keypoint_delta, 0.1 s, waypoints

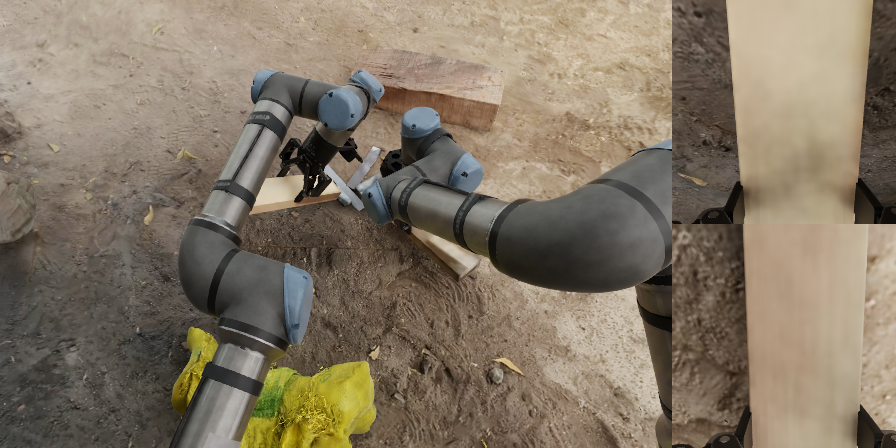R 180 997 562, 11 98 -17, 81 2 59, 67. L -133 929 622, -60 72 -35, 57 8 -82, 74. Camera 1056, -2 87 49, 100 2 0

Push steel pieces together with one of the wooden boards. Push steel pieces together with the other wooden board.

R501501499534501524468499476 L499501500480498530526505463
